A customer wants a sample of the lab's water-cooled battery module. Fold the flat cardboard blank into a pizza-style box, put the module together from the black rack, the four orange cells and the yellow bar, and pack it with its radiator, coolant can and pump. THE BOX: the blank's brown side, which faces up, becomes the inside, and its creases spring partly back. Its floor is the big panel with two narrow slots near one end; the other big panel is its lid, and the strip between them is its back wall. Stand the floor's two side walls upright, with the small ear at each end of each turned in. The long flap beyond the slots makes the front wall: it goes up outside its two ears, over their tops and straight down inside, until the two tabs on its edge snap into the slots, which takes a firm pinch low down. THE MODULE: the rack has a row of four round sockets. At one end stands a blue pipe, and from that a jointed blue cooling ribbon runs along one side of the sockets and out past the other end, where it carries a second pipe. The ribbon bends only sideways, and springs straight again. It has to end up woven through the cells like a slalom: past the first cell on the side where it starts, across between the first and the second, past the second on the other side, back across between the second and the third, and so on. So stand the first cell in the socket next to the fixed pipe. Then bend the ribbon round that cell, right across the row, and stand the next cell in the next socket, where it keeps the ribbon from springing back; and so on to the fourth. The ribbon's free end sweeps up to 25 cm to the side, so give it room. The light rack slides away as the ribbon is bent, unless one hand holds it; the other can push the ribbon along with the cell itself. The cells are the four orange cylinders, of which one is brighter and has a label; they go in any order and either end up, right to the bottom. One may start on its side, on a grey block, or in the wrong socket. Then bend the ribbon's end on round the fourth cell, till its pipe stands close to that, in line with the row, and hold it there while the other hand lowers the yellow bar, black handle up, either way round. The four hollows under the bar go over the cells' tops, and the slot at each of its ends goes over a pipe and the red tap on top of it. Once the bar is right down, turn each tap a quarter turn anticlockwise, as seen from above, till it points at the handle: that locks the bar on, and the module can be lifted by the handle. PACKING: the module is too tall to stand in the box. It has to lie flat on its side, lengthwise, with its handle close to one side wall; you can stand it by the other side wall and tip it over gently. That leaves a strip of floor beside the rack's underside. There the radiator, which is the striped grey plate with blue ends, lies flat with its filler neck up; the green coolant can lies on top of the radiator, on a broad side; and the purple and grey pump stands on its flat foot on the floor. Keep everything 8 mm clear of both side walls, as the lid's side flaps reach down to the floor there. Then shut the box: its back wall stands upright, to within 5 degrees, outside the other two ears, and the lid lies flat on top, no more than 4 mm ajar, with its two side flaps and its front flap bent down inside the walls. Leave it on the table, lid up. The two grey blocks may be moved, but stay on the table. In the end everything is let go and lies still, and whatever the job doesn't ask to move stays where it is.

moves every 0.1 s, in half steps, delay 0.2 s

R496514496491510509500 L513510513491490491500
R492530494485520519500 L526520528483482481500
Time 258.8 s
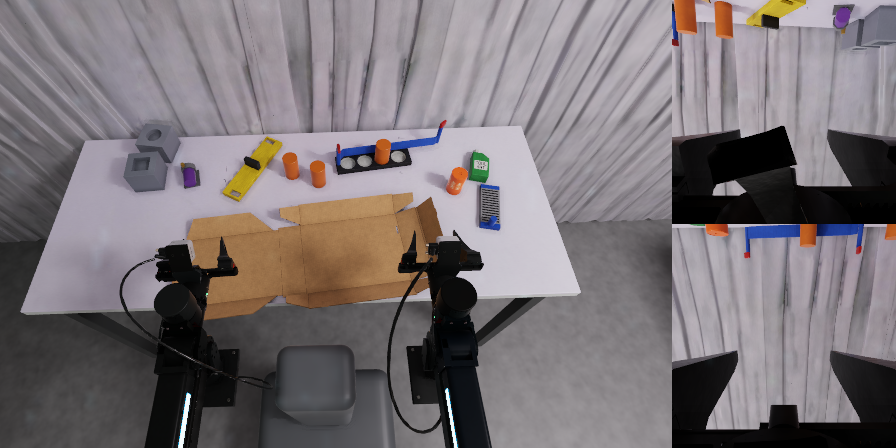C560 R549689352501509600400499501084 L424692352494508600400504494084

R501538490479530523500 L522514533483470475500
R505536488478532525500 L518504535488466473500
R505532488480532525500 L520506535488468473500
R503534488480532525500 L524512536486468471500
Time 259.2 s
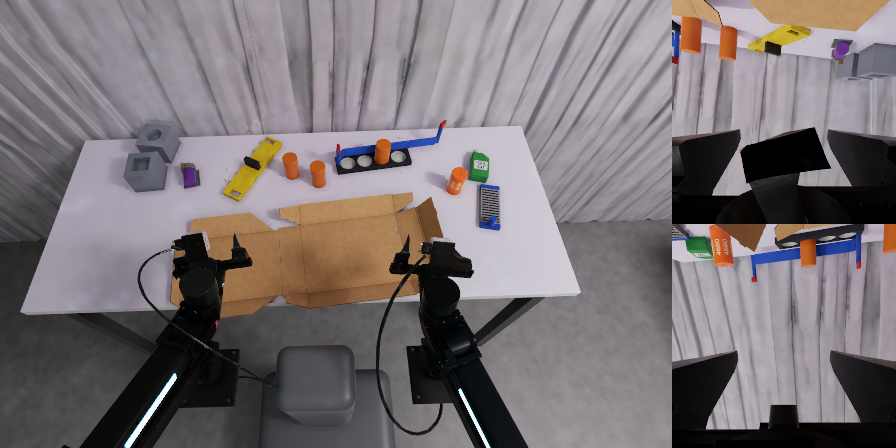C560 R546695351509521598401490511084 L430698357487523596402511484084

R501532488482532525500 L526516536484470471500
R499532488482532525500 L526520536482470473500
R499532488482532525500 L526524534482470475500
R499534488482532525500 L528526532480470475500
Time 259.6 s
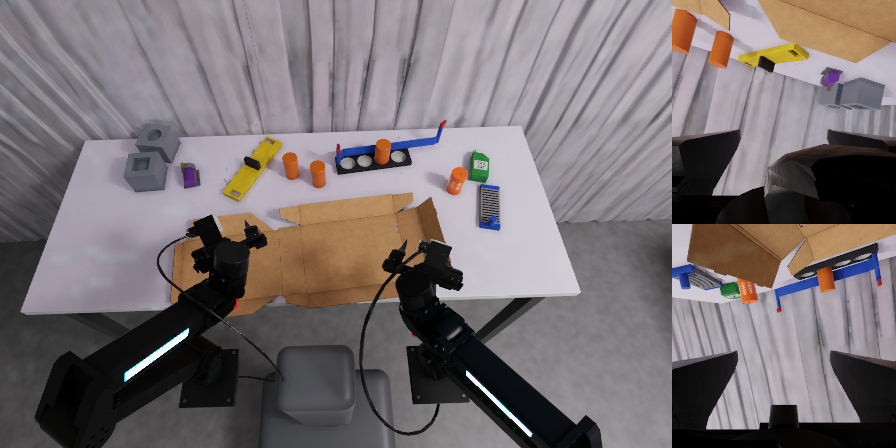C560 R544702349523539589408478533084 L436701366474540588411524462084

R499536488482532525500 L528526530480470475500
R497536486482532525500 L526528530477472477500
R495534486480530525500 L526530528477472477500
R495536486480528525500 L530532528477472477500
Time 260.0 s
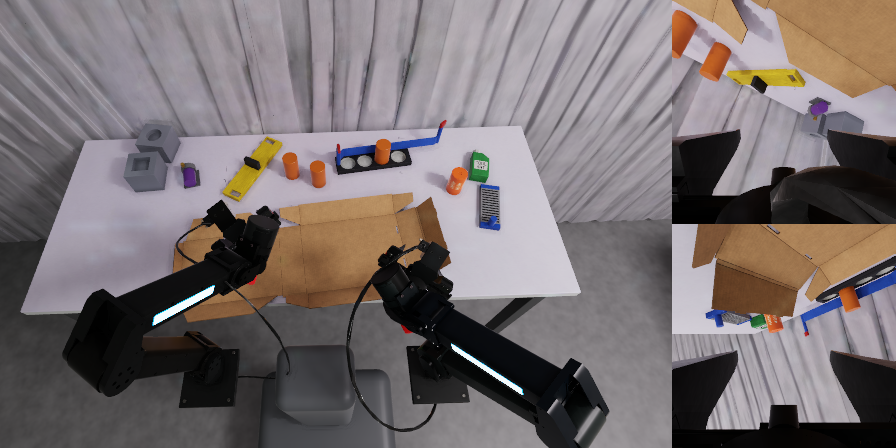C560 R543708347531552579418472550084 L442705372468554578421531446084

R493538486481528523500 L528534528475472476500
R493538486479528523500 L528534528475474478500
R493536486479528523500 L528534526475474478500
R493536484479528521500 L528532526475472478500
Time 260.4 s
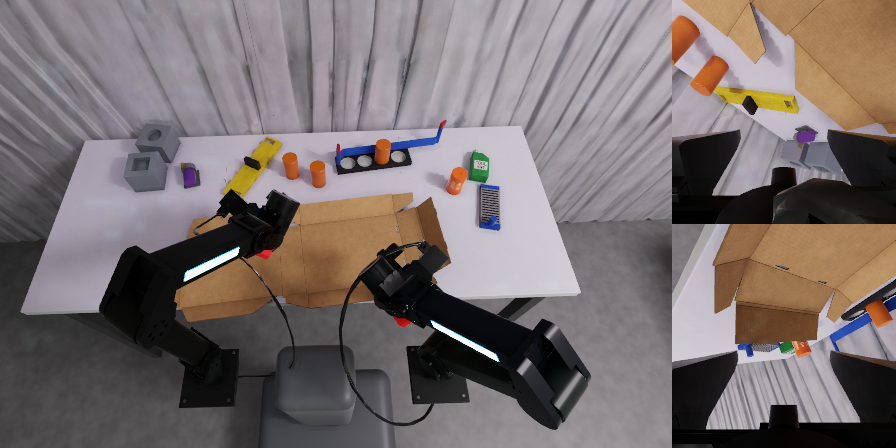C560 R542715345535567565434468568084 L448710380466569564437533430084

R493538484479528521495 L528532526473472478500
R495538484479528521495 L529534524473474478500
R493536484477526521500 L529536522473474478500
R493536484477526521500 L529536522473474480500
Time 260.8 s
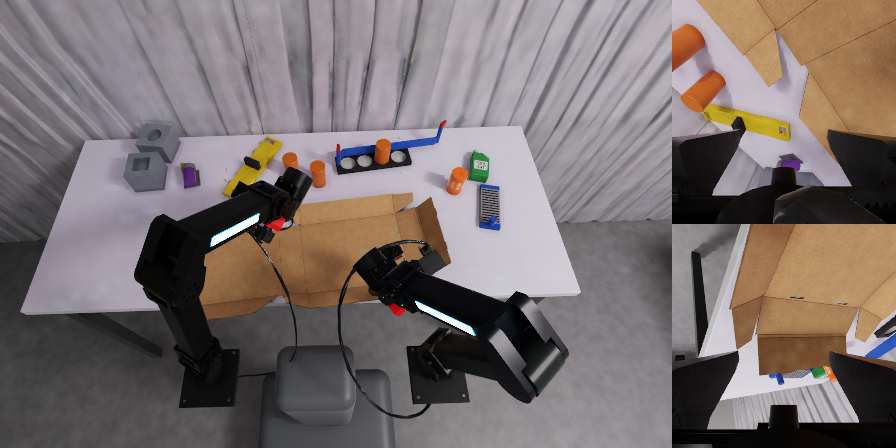C560 R540722344534580549453469583081 L455715387470582548454531417084

R491538483477526521500 L529534524473474480500
R491538483477526521500 L527534522471474480500
R491536483477526521500 L527534522471474480500
R491536483479526521500 L527536520471474480500
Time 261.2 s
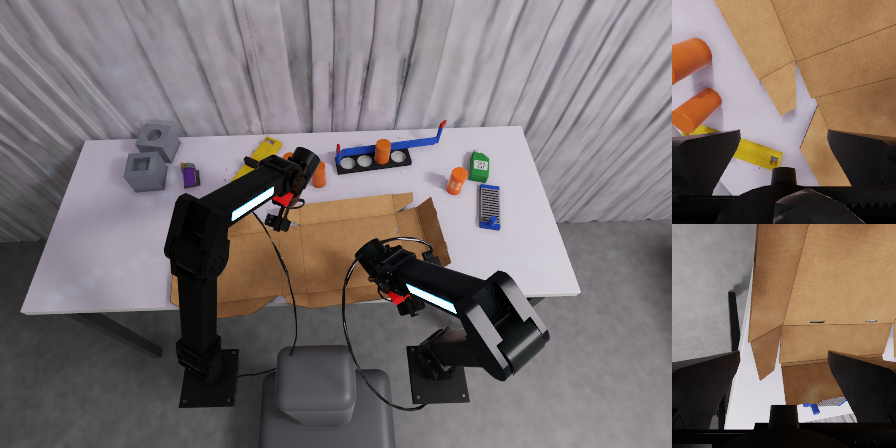C560 R538729342528591531472476593080 L462720394478592531472525407084

R495524488485518513500 L525536516473476482500
R498512492492508506500 L521532511475478486500
R500506494496504500500 L516528505477482489500
R502504494 L504520496484490495500
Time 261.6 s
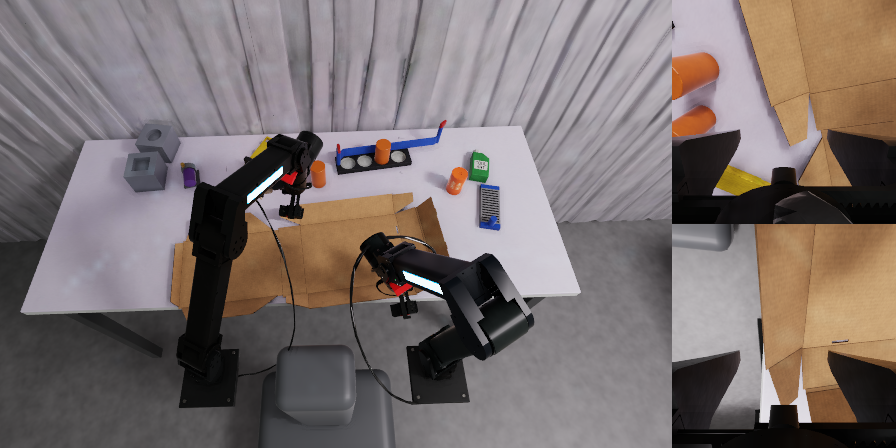C560 R536734340520596518488484598080 L469725401489598515490514402084

R504502494 L500518496486492497500
R504502496 L504518500486492497500
R504502496 L504522498486490497500
R504500494 L502522496486492497500
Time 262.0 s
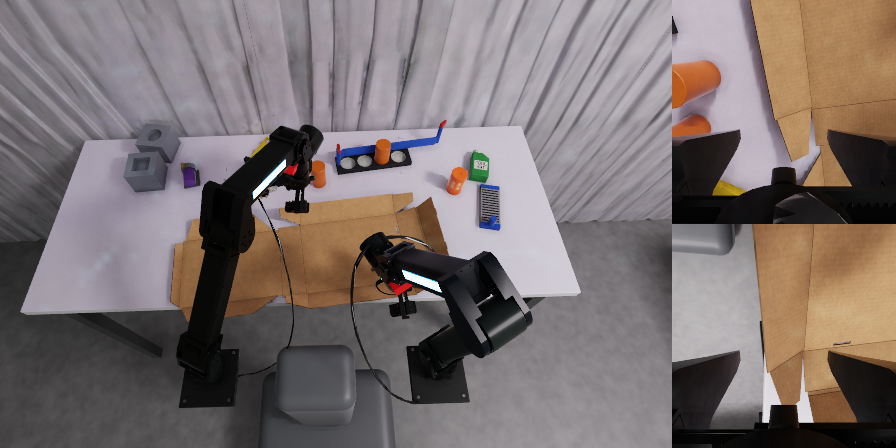C560 R536735340519597517490485598080 L472726403494600508497508400084

R504500494 L502520498486492497500
R506500494 L502520498486492497500
R506500494 L500520494486492499500
R504500494 L496518492490496501500
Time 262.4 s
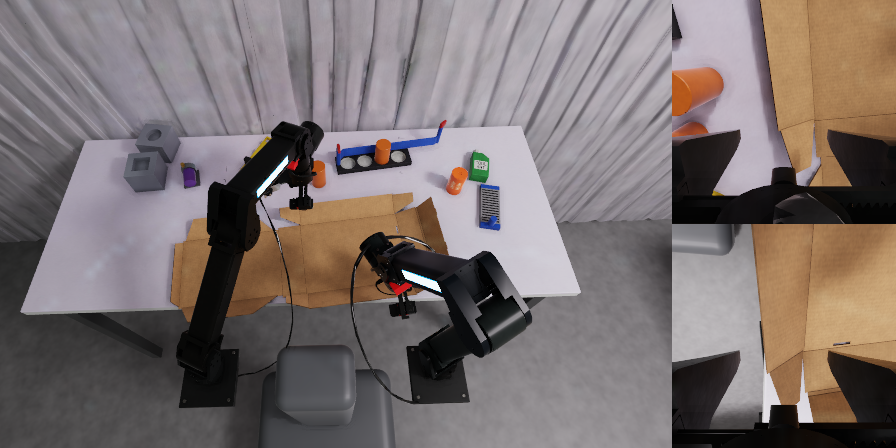C560 R536735340519597517490485598080 L474728405499600504502504400084

R506500494 L493516490492498504500
R506500494 L493514490494498504500
R506500494 L491514489494498504500
R506500494 L493514490494498504500
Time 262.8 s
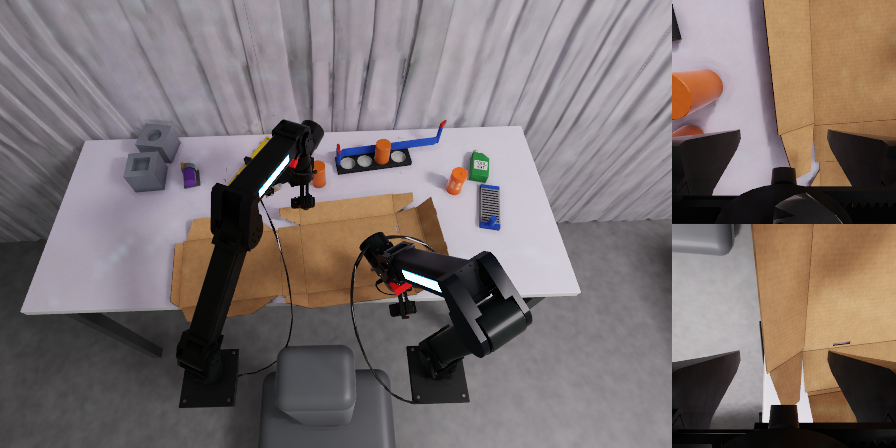C560 R536735340519597517490485598080 L475729405500600501504501400084

R506500494 L492510494494500504500
R504500496 L492510494496500504500
R504500498 L493512490494498504500
L493514490494498504500
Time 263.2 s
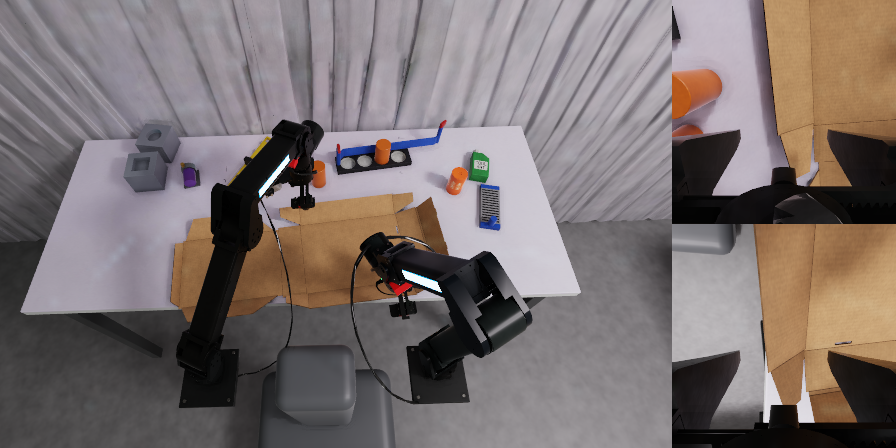C560 R536735339519597516490485598080 L475729405500600501504501400084

L493510492496500504500
L493510492496500504500
L494508494
L494508494
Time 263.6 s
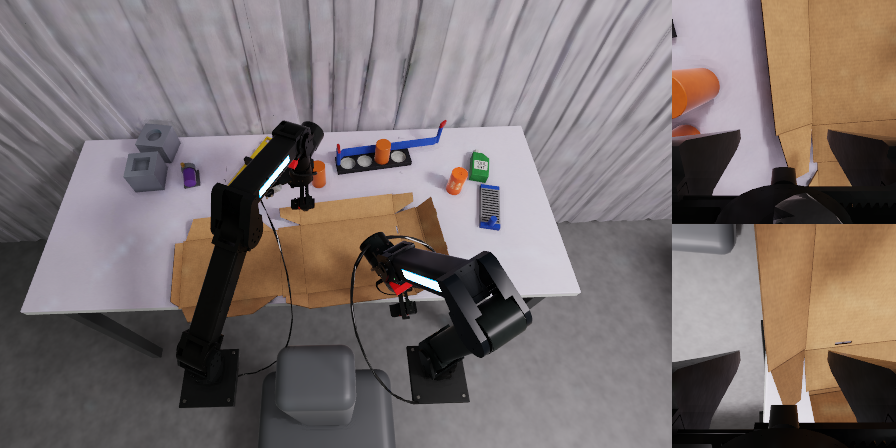C560 R536735339519597516490486598080 L474730405500600500504500400084

L492508494496500504500
L492510494494500504500
L492510494494500504500
L493512490494500504500
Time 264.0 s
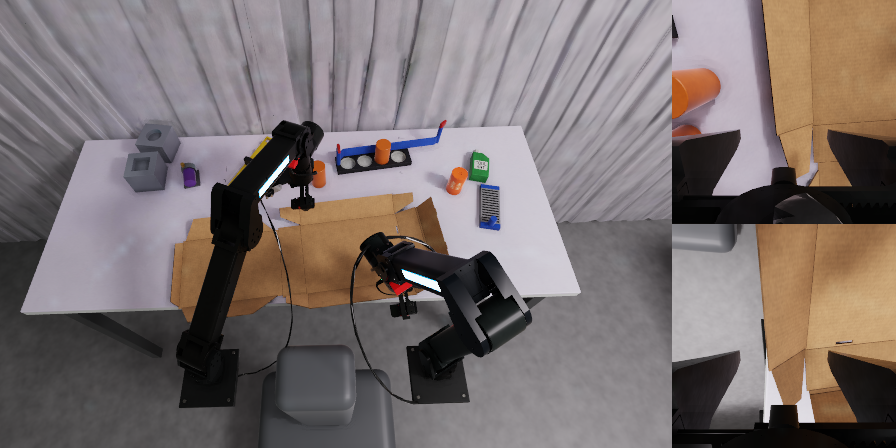C560 R536735339520597516489486598080 L475729405500600501504501400084

L491516487494500504500
L493514490494500504500
L494508494
L494506494
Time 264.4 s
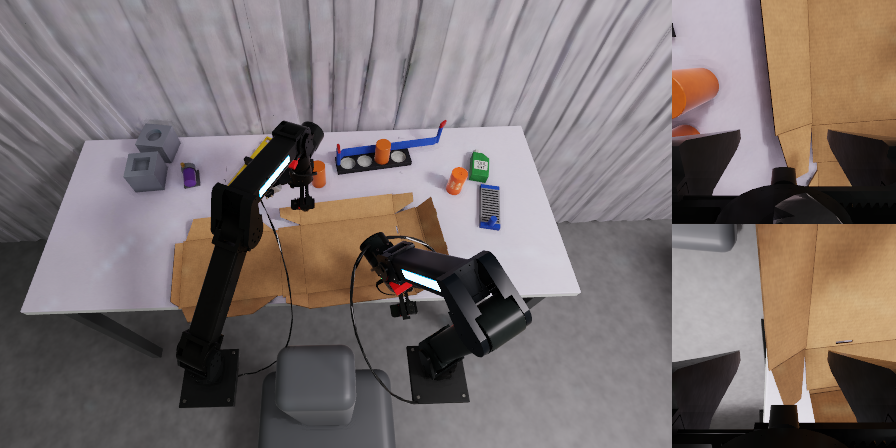C560 R536735339520597516489486598080 L474730405500600500504500400084

L493510492496500504500
L493510492494500504500
L492510494496500504500
L493510492494500504500
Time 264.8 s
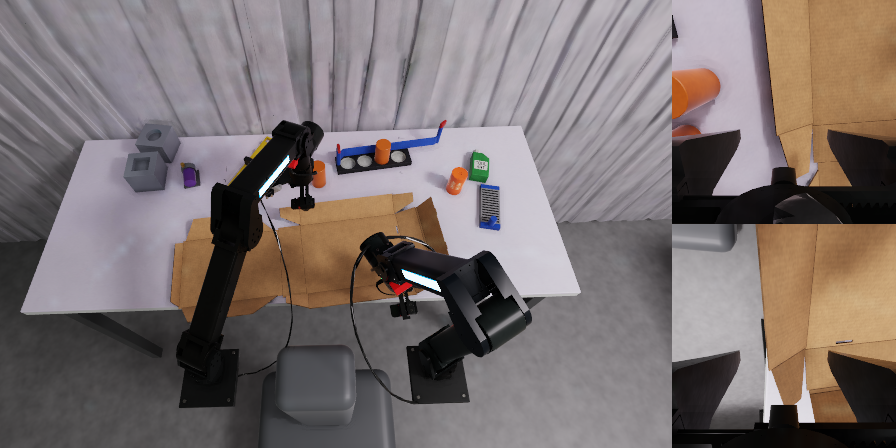C560 R536735339520597516489486598080 L475729405500600501504501400084

L493512492494500504500
L493512492494500504500
L493514490494500504500
L493514490494500504500
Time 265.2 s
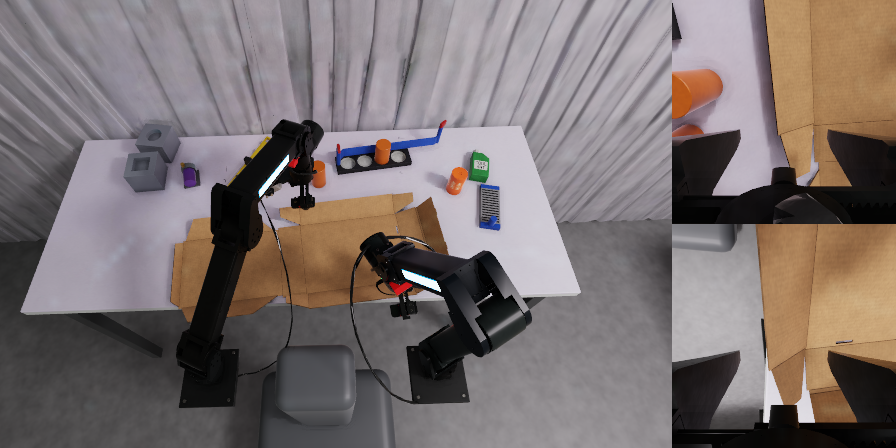C560 R536735339520597516489486598080 L475729405501600501504501400084

L493514490494500504500
R500528500 L493512492494500504500
R500558500 L493512492496500504500
R496556506500500502491 L493512492496500504500
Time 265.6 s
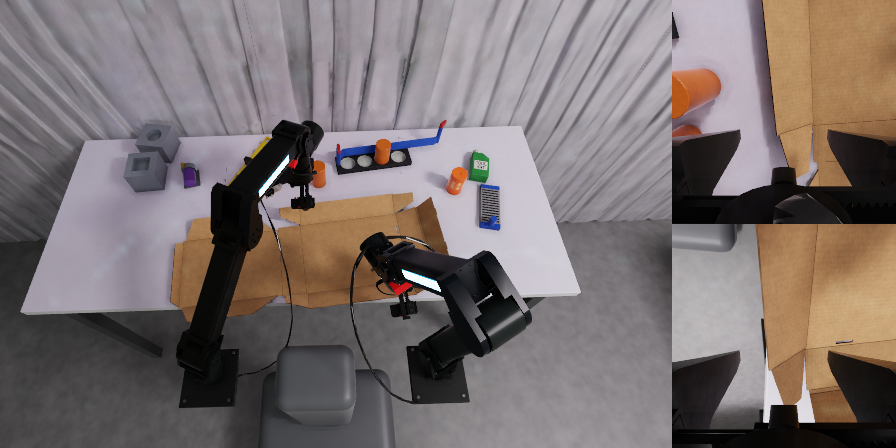C560 R536736339521597516489486598080 L475729405500600501504501400084

R491540515504500504491 L492512494496500504500
R491522519504500504481 L492508494
R493510520502500504485 L492508494496500504500
R493502522502500502477 L492508494496500504500
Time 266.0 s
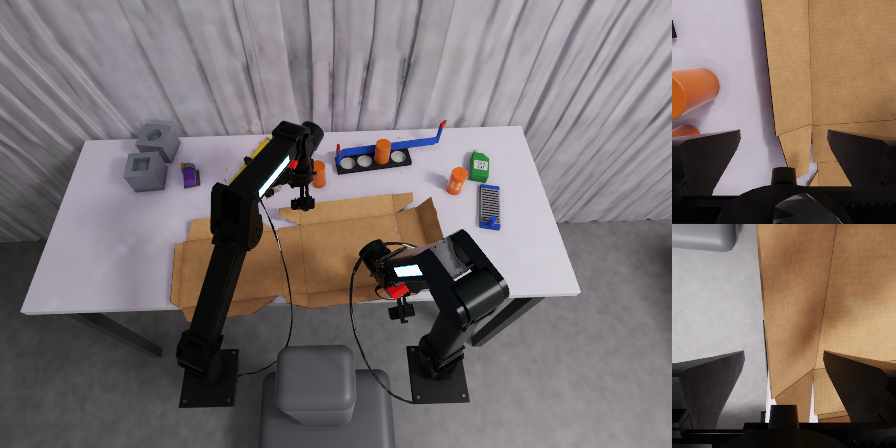C560 R537745340521597515489487599068 L474730405500600501504501400084

R493500520500500502483 L492508494496500504500
R495500518500500502477 L492508494496500504500
R495500518500498502484 L492508494496500504500
R495498516498498502481 L492508494496500504500
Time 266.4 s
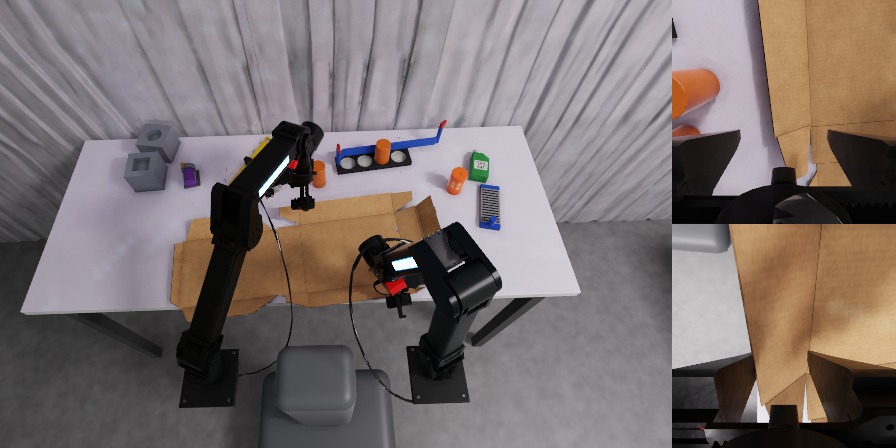C560 R536745343521597515490486599038 L475730405500600501504501400084

R495496514498500502486 L494508494
R496500508490500503483 L494508496
R494502502484500503487 L496506498
R494506494476500503483 L496506498
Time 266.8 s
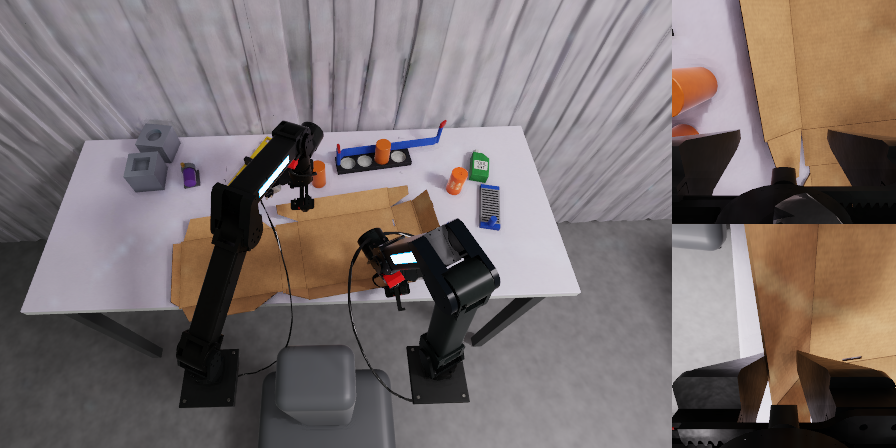C560 R535744348522596517489486598020 L474730404500600500504500400084

R497510480468500502488 L496506498
R502514464470500502500 L496504498
R503516458474502502500 L496506498
R471516454478504505500 L496506498
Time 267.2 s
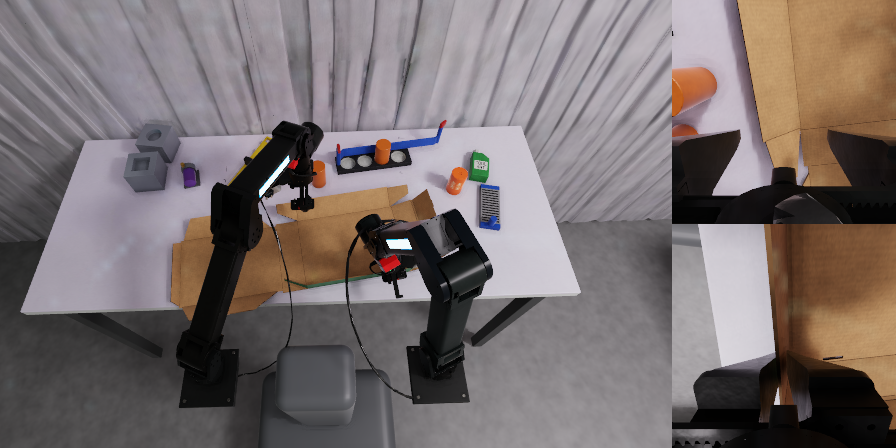C560 R534742353523597512488491599004 L474730404500600500504500400084

R441516452480508505500 L496506498
R449516455484508507497 L496506498
R444516461485510511500 L496506498
R434514464485508511500 L496506498
